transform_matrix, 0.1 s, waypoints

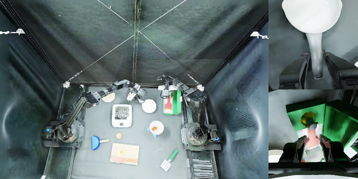R 313 -297 56, -45 -25 -86, -17 -92 35, 31. L 288 -43 37, -28 -46 -84, -87 49 2, 23. Camera -206 16 1263, 43 -2 -90, 2 -100 3
right matrix: 0.876 -0.169 -0.452 0.313 -0.305 -0.920 -0.246 -0.297 -0.374 0.354 -0.857 0.056; gripper: 0.031
left matrix: -0.406 -0.870 -0.280 0.288 -0.738 0.493 -0.461 -0.043 0.539 0.019 -0.842 0.037; gripper: 0.023

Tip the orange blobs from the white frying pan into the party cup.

right matrix: 0.878 -0.157 -0.453 0.313 -0.292 -0.924 -0.246 -0.297 -0.380 0.348 -0.857 0.056; gripper: 0.032
left matrix: -0.411 -0.868 -0.279 0.287 -0.736 0.496 -0.460 -0.044 0.537 0.016 -0.843 0.036; gripper: 0.000
